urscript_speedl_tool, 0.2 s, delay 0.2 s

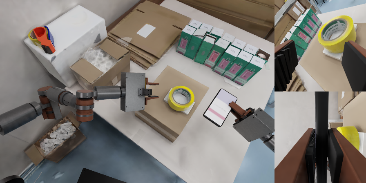R 390 631 288, -61 -1 79, -1 100 0, 11. L 76 609 349, 86 42 28, -2 59 -81, 46. Camera 1678, 1 87 49, 100 -1 0

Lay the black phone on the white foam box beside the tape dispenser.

speedl(in_tool([-0.075, -0.037, 0.271, 0.01, 0.11, 0.00]), a=5) # right
rq_move(255) # right
speedl(in_tool([-0.032, -0.035, -0.062, 0.60, 0.03, 1.06]), a=5) # left
rq_move(91) # left
